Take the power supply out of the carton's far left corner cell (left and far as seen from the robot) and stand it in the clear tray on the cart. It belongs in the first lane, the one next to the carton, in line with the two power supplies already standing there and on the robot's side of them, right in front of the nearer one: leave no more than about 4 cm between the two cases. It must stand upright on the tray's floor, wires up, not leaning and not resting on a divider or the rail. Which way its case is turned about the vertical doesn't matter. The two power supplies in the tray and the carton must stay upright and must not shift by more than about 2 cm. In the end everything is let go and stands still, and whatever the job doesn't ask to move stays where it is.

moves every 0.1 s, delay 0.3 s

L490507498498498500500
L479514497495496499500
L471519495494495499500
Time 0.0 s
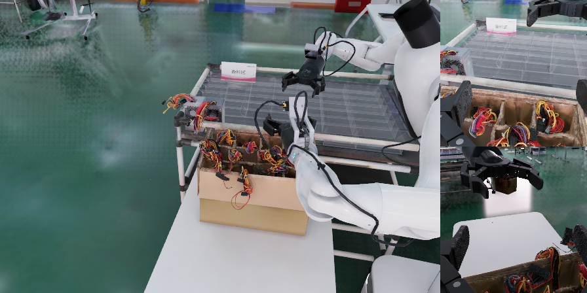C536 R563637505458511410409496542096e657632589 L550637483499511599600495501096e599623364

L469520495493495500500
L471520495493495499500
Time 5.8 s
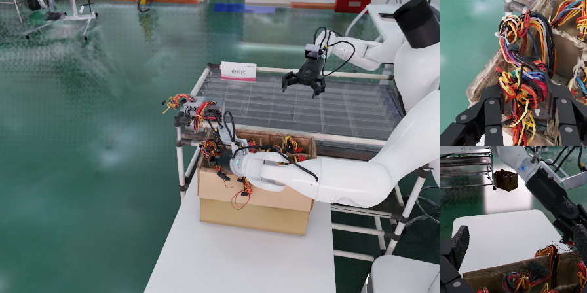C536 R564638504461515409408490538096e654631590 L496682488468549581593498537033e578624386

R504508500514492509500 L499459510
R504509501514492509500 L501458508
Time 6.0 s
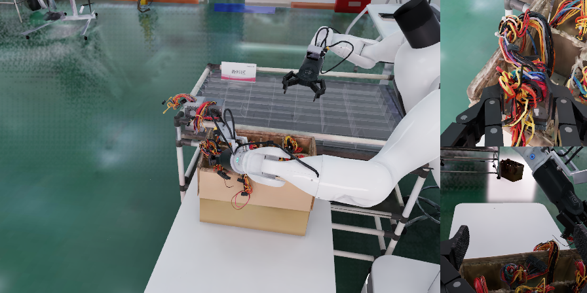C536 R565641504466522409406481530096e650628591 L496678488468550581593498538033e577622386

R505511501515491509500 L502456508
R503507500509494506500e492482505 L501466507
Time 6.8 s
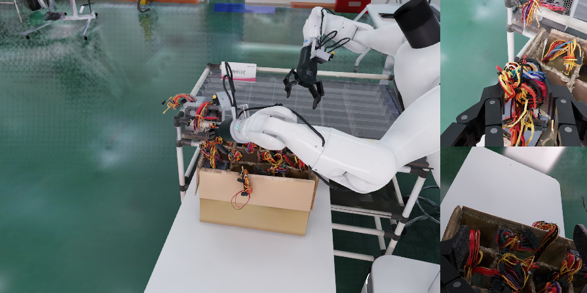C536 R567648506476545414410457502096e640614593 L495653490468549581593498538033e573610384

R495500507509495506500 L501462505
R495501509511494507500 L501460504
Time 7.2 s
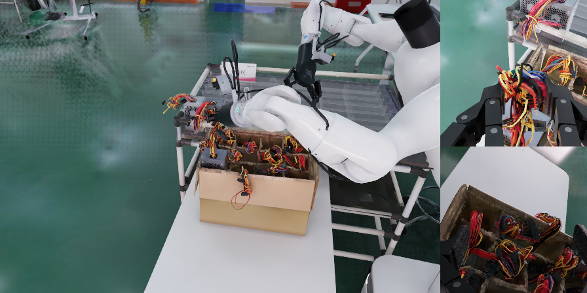C536 R566650509479555419414450488096e636606594 L496642489468550581592498538032e572603384

R496502509511493506500e492473499 L503460505
R493497507509495506500 L502462506
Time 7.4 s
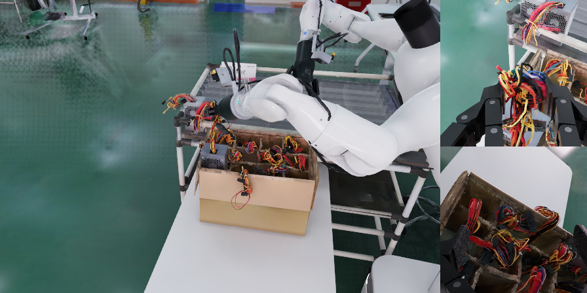C536 R565650510480560422418447480096e634603593 L495635490468549581593498538032e571599385

R494497507509495506500 L501463506
R495500511511493507500 L503461505
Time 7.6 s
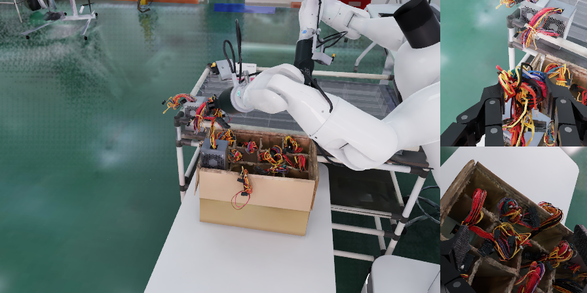C536 R565651513482565426421446472096e632599593 L495630489468550581592498538032e570596386

R495499509509494506500 L503462507
R493498509510495506500 L504462509
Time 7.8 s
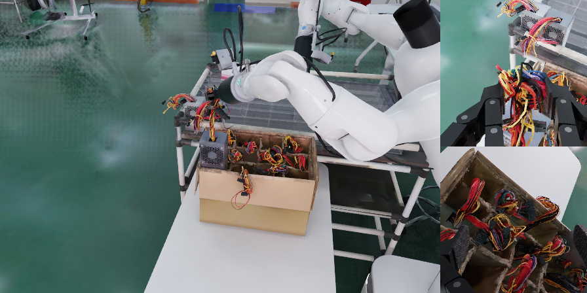C536 R563651514481569430424445466096e630594593 L495625489468550581592498538032e569591387

R492498512512493507500 L505462510
R494497509509494506500 L505463510
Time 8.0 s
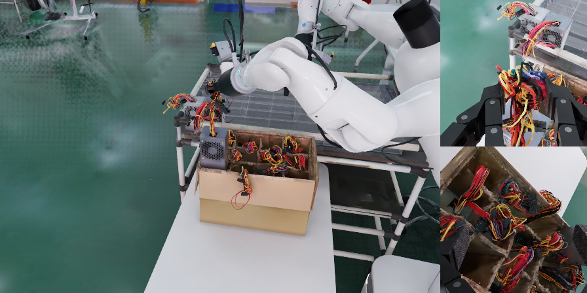C536 R562650516481572434428443459096e629591592 L495617490467549581592498538032e568588389

R492495510509494506500 L508467518
R491496514512493507500e495472492 L511470524
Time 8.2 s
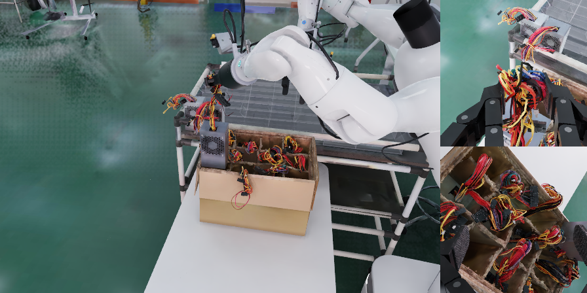C536 R560650519480577439433444451096e628587591 L495612490468550581592498538032e568583391

R491494510509495505500 L511472523e501479508
R490492509509494506500 L511477527502500501490e502486504
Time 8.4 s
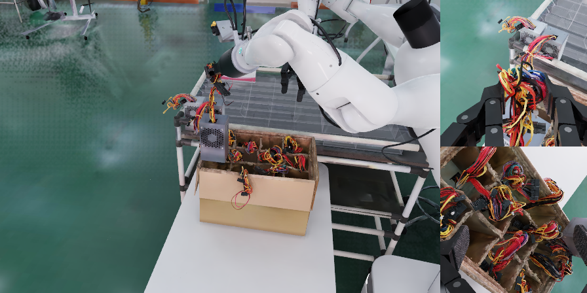C536 R559649521480579443438444445096e627582590 L495607492467549581592498539032e567579393

R489492512511493507500 L512483533
R491493511509495506500 L513484531
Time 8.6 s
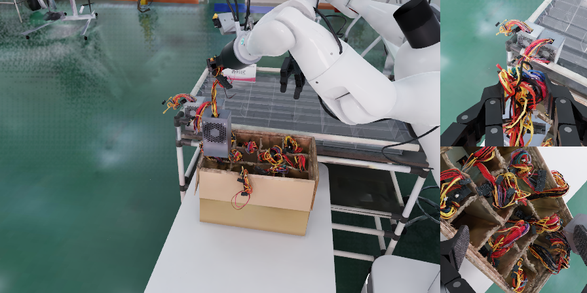C536 R557648524479583448442446439096e626578588 L498602497468549581593498538032e567576394

R490493512509495506500e501476492 L512487531501500502490
R488492514512493507500e500472489 L512492534
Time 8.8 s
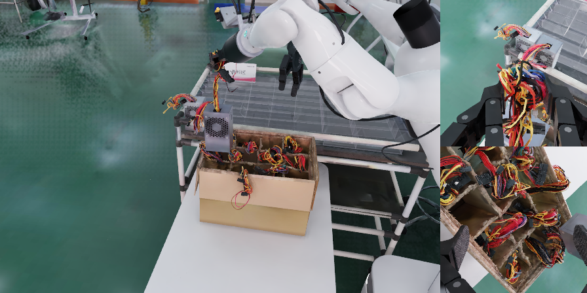C536 R555646526477585453448448432096e625574587 L499601502467550580592497540032e567575395

R488488509509495506500 L513492532501500502490
R487488510509494506500 L512491532
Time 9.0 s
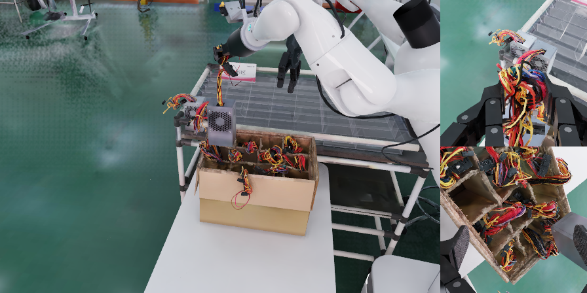C536 R553646529476587458452451427096e625570585 L501600506466550580591497541032e567574397

R485488516511493507500 L512493534502499502490
R488489512509495505500e502477489 L512492531
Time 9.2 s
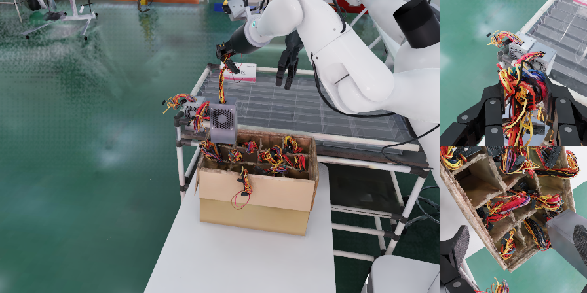C536 R550643531473589463458454422096e625566583 L504600513466550580591497541032e566574399

R486486513510495505500e502474486 L513491532
R480479515511493508500 L511494533501499501490
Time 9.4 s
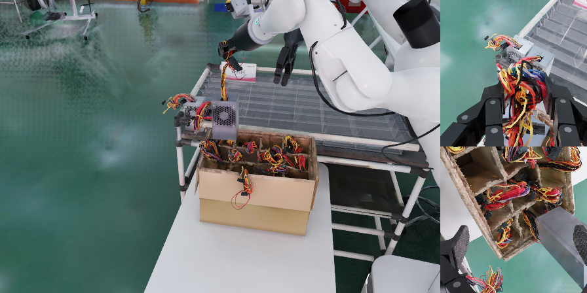C536 R547640534470590468464458416096e624562581 L505601518464550579590497543032e566574401

R483481511509494507500 L513492531
R487486511509495505500 L513490532501500502490
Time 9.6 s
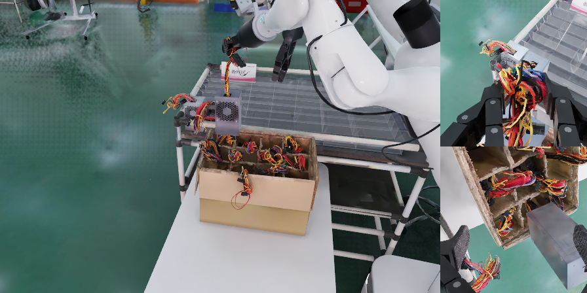C536 R545638537469591473468463413096e624558578 L507601523463549579590498543032e565573404

R487486512511494506500e504480487 L511492534
R489488509509495506500e507481490 L513492531
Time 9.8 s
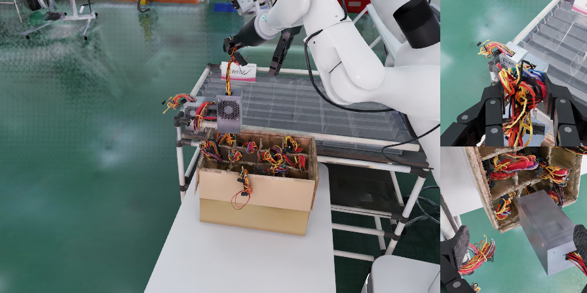C536 R541634540465591477474467409096e624555576 L510601529463549579590497543032e564572407

R488485507509495506500 L512491528502501501490
R487485508509494506500 L508492525
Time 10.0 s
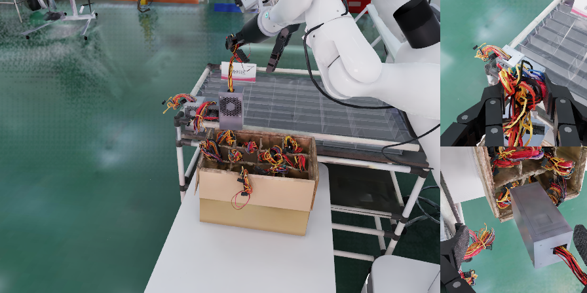C536 R538631543463591483479474406096e624551574 L511601535461550578589498546032e564570411

R487486508509494506500 L510492525501500502490
R491491506506497504500 L509492519
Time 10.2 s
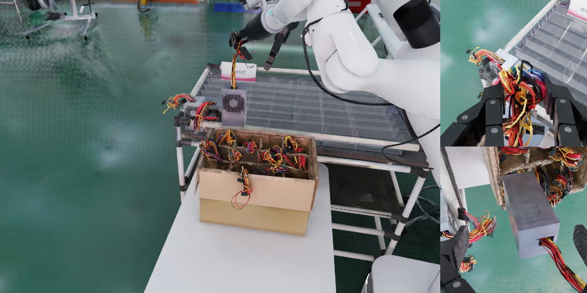C536 R536628544460591487484479404096e625548572 L513601539462549578589497545032e564569415

R492491505505497503500 L506492513
R493492505505497503500 L503492510
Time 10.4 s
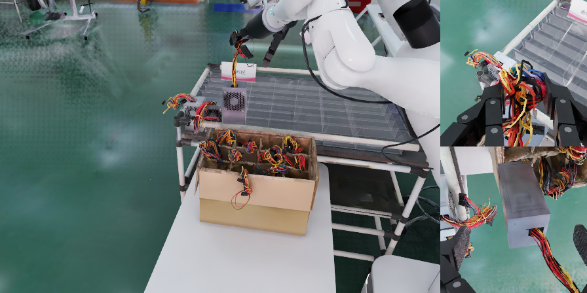C536 R534625546456590491489484402096e626547571 L515601544461549578589497546032e564569418

R493492505504498503500e504491494 L504492509
R494493504503498502500e504491494 L504491509
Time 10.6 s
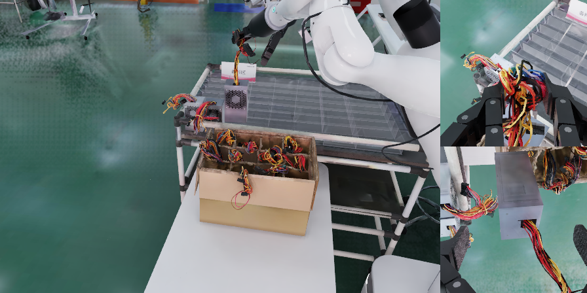C536 R532624546455589492491487401096e626546570 L516601546461549578589498546032e564568420

R495493502503498502500 L503492508502500501490e503492501
R495494502503498502500 L503492508e503491501
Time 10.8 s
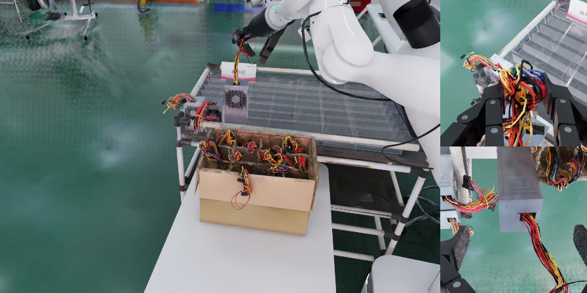C536 R531622548453588495493490401096e626545569 L516601547461549578589498546032e564568420

R495494503503498502500 L504491508
R495495503503499502500 L504491507
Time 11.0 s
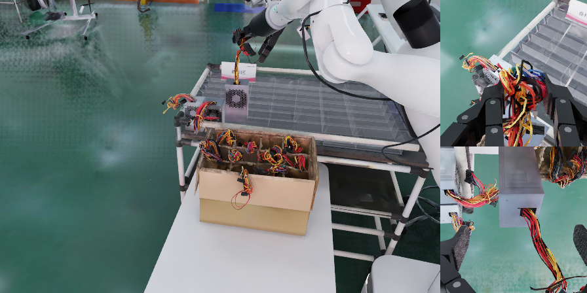C536 R530621548452588496494492401096e627543568 L516601548460549577588498547032e564567421

R497496502 L504492506
L503492505
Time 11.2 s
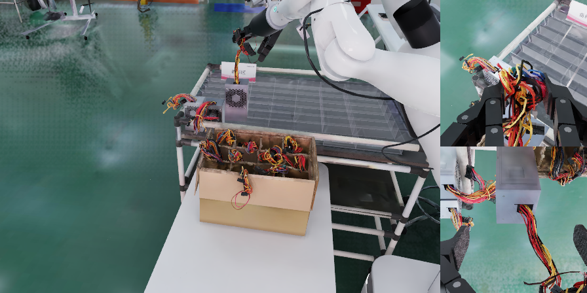C536 R529620549452587496496494400096e627543568 L516601549460549578588498547032e564566421

L502492504
L502492504
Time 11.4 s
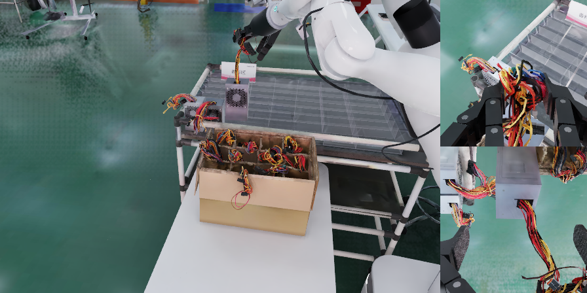C536 R528619549451587497496495400096e627543568 L517601549460549578589498546032e565566421

L502492504
L502492504
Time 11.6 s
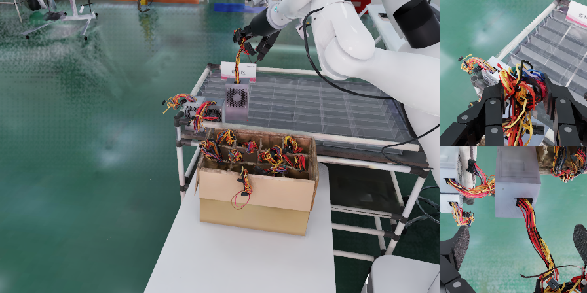C536 R528619549451587498496495400096e627543567 L517601549460549578589498546032e565566421

L502493503
L501495502
L501497501
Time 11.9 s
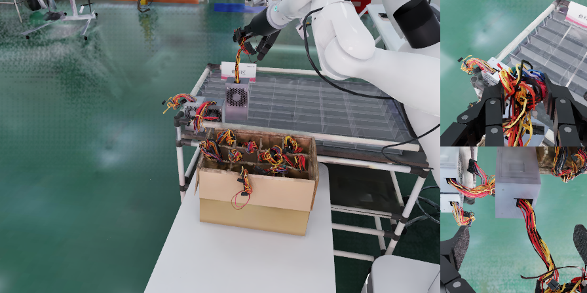C536 R528619549450587498496495400096e627542567 L517600550460548578589498546032e565566421

hold
hold
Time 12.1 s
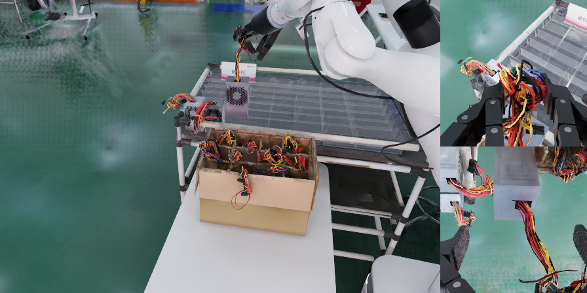C536 R528619549450587498496495400096e627542567 L517600550460548578589498546032e565565421

hold
hold
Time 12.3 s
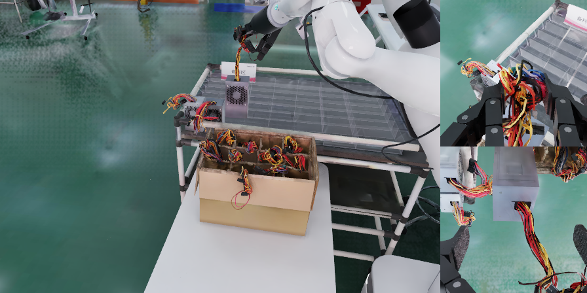C536 R528619549450587498496495400096e627543567 L517599550460548578589498546032e565565421

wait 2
R494512501501502499500
R489524501501504499500
R487533501502505499500
R486534501502506499500
R486532501502505498500
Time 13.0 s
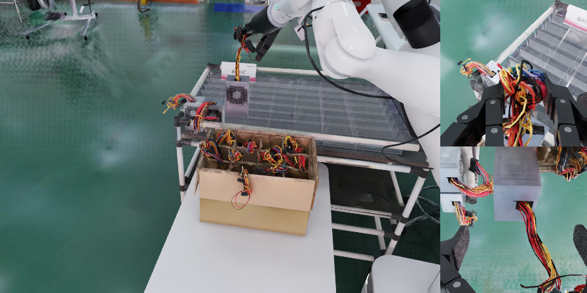C536 R526623550451587500493496400096e625543567 L517599550460548578589498546032e565565421

R488528500502502499500
R489524500
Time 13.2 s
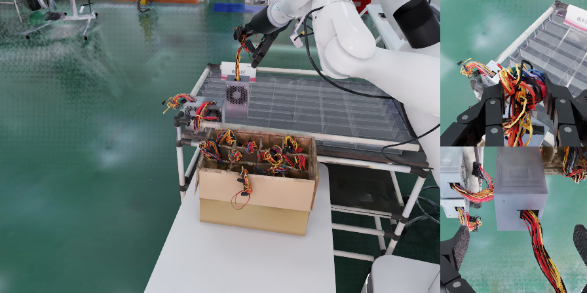C536 R523630550451587504488497401096e623545566 L517599550460548578589498546032e565565421

R491521500
R493517501e490514503
